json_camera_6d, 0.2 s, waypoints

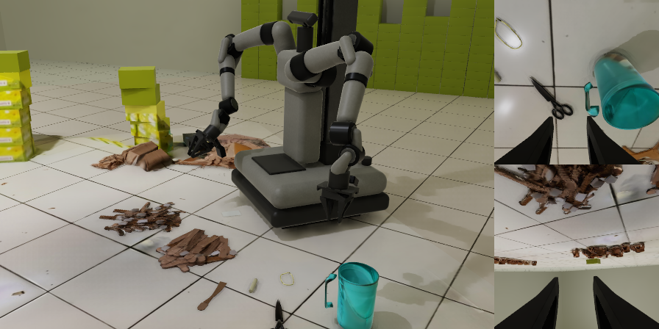R -213 -41 1946, -66 73 -15, 50 28 -82, 30. L 244 148 1401, -6 97 25, 84 18 -51, 29. Camera 876, 0 -94 -34
{"right": {"position": [-0.213, -0.041, 1.946], "rotation": [0.562, 0.620, 0.548, 0.497, 0.276, -0.823], "gripper": 0.030}, "left": {"position": [0.244, 0.148, 1.401], "rotation": [0.534, -0.178, 0.827, 0.844, 0.179, -0.506], "gripper": 0.029}}

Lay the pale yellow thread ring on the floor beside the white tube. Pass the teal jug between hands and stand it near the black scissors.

{"right": {"position": [-0.213, -0.041, 1.946], "rotation": [0.561, 0.621, 0.547, 0.496, 0.277, -0.823], "gripper": 0.030}, "left": {"position": [0.240, 0.145, 1.406], "rotation": [0.555, -0.186, 0.811, 0.830, 0.190, -0.525], "gripper": 0.030}}
